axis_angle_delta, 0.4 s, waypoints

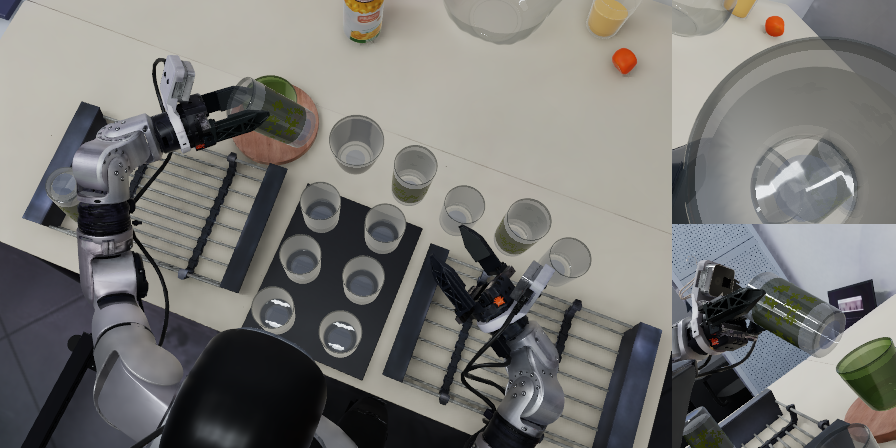R 302 -117 202, 47 83 29, 80 -27 -53, 74. L 386 189 211, 69 -72 -6, -59 -61 52, 61. Camera 41 -69 1020, 27 11 -95, 38 -93 0

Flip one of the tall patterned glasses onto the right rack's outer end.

right position: 0.2 1.8 3.6; rotation: 0.99 0.15 0.06 14.1; gripper: 7.4
left position: -4.3 -11.4 4.5; rotation: -0.77 -0.45 -0.45 29.9; gripper: 2.1
